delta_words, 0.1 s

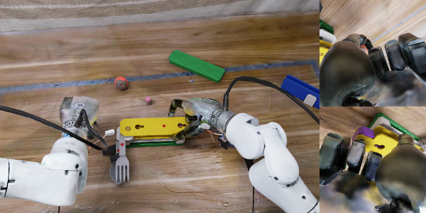R 40 817 502, -52 85 -1, 3 1 -100, 52, tips -15 -129 247, -14 -193 248, 5 -144 145, 30 -140 147, 46 -147 132. L -176 799 517, -10 94 33, -27 -34 90, 0, tips -39 160 225, -40 168 225, -22 150 141, 1 149 140, 15 160 128. Camera 881, 0 82 57, 100 0 0

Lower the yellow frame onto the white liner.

R up 3 tipaway 0 close 45i500500500l500500500 L right 0t500500500i500500500
